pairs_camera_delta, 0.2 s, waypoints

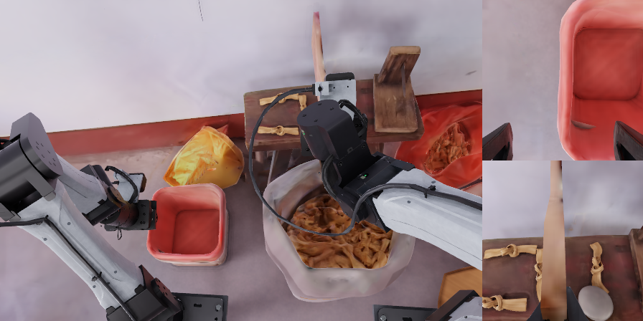R 151 -87 668, 5 -58 81, 99 -7 -12, 7. L -250 143 936, 9 23 97, 100 -5 -8, 71. Camera 1135, -13 -39 -91

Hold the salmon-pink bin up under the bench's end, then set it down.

R: position x=+0 y=+1 z=+0 rotation rx=+0.2 ry=+0.0 rz=+0.1 grip=-7 | L: position x=+8 y=+8 z=+7 rotation rx=-0.4 ry=+3.0 rz=-0.1 grip=-1
